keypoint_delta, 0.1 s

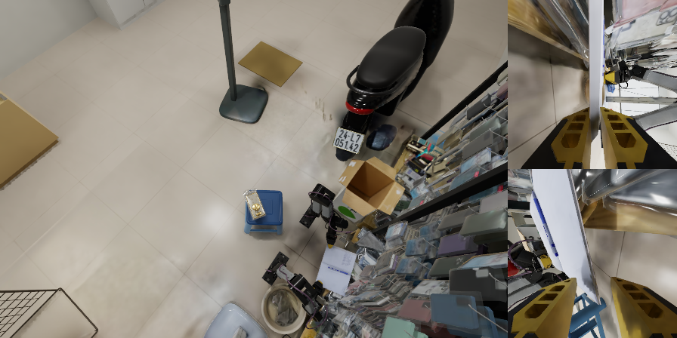R 413 1776 1, 55 50 67, -26 86 -43, 45. L 505 1728 227, -18 31 -93, -25 -93 -26, 10. Camera 1801, 0 91 42, 100 0 0

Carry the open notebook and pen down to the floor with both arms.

R503496501503505494509496496 L500500500501504501499496499
